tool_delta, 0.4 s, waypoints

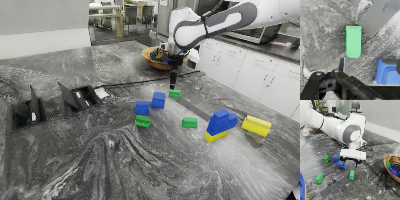R 133 415 732, 1 100 -3, -17 -2 -98, 84. Camera 499, 2 57 82, 100 -4 0

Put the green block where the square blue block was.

R518475527503498499499
